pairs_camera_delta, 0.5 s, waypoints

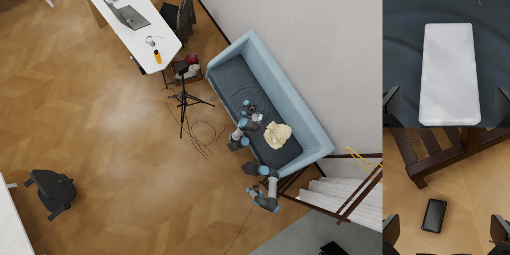R 996 970 2668, 49 -8 87, 31 95 -9, 85. L 872 -214 2555, 59 36 73, -36 92 -16, 85. Camera 3077, 0 -18 -98

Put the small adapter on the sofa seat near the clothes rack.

R: position x=-6 y=-11 z=+181 rotation rx=-0.4 ry=+6.3 rz=+10.2 grip=+1 | L: position x=+0 y=+0 z=+0 grip=+1
